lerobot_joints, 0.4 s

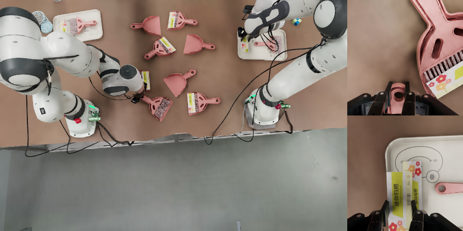R joints 33 -4 -24 -161 -5 157 22, 366 -463 71, -1 -1 -100, -15 -99 1, 39. L joints -80 6 0 -164 -1 170 -136, 65 182 16, 0 0 -100, 84 -54 0, 24. Camera -315 8 1161, 22 -1 -98, -7 -100 -1
{"right_j1.pos": 33.0, "right_j2.pos": -4.0, "right_j3.pos": -24.4, "right_j4.pos": -160.7, "right_j5.pos": -4.8, "right_j6.pos": 156.6, "right_j7.pos": 22.3, "right_grip.pos": 44, "left_j1.pos": -80.1, "left_j2.pos": 5.9, "left_j3.pos": 0.1, "left_j4.pos": -163.9, "left_j5.pos": -0.6, "left_j6.pos": 169.9, "left_j7.pos": -136.4, "left_grip.pos": 27}

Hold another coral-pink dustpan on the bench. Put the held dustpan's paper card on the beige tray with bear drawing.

{"right_j1.pos": 32.6, "right_j2.pos": 4.7, "right_j3.pos": -25.9, "right_j4.pos": -159.0, "right_j5.pos": 6.8, "right_j6.pos": 163.4, "right_j7.pos": 7.5, "right_grip.pos": 0, "left_j1.pos": -80.1, "left_j2.pos": 5.9, "left_j3.pos": 0.1, "left_j4.pos": -163.9, "left_j5.pos": -0.6, "left_j6.pos": 169.9, "left_j7.pos": -136.4, "left_grip.pos": 0}
